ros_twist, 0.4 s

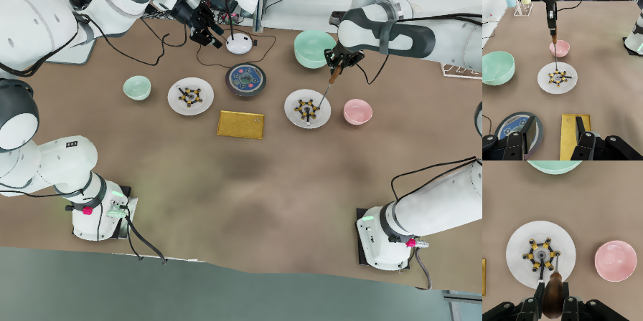R 493 -300 276, 2 -1 -100, 9 -100 1, 24. L 447 113 421, 2 -71 -71, -100 -2 0, 49. Camera -230 -12 1044, 40 3 -92, 9 -100 1

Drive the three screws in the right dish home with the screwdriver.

right_twist: {linear: {x: -0.001, y: -0.001, z: -0.002}, angular: {x: -0.01, y: 0.00, z: -1.90}}
right_gripper: {position: 0.000}
left_twist: {linear: {x: 0.000, y: 0.000, z: 0.000}, angular: {x: 0.00, y: 0.00, z: 0.00}}
left_gripper: {position: 0.048}
